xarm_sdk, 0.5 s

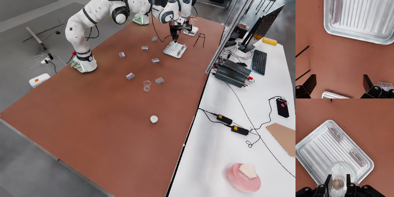R 568 105 147, 22 21 -95, 74 -67 2, 30. L 603 343 123, 13 31 -94, -97 -13 -18, 90. Camera 860 -1152 860, -22 55 -81, 89 46 7
right.set_servo_cartesian([568.2, 104.7, 146.7, 178.8, -17.5, 48.2])
right.set_gripper_position(284)
left.set_servo_cartesian([603.0, 342.6, 122.8, -169.1, 16.6, -79.1])
left.set_gripper_position(850)

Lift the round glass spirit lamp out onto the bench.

right.set_servo_cartesian([643.2, -14.8, 147.6, 180.1, -15.8, 40.8])
right.set_gripper_position(0)
left.set_servo_cartesian([429.2, 298.0, 97.4, -172.3, 28.1, -122.8])
